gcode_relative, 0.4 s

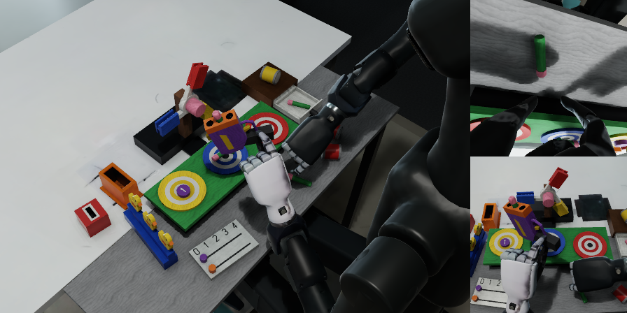R 347 -56 64, 42 18 -89, -33 94 4, 26, tips 12 97 168, 13 142 186, -2 93 119, -22 96 123, -41 100 123. L 381 43 225, 78 -63 7, 0 12 99, 28, tips 31 106 165, 32 157 173, 30 105 106, 50 108 102, 68 113 99. Camera -67 579 1036, 43 -45 -78, -72 -70 0

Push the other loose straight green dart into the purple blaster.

T1 G91 G1 X1.8 Y-4.6 Z-17.0 A-2.1 B3.4 C-1.8 S26.3
T2 G91 G1 X0.0 Y0.0 Z0.0 A0.0 B0.0 C0.0 S4.4
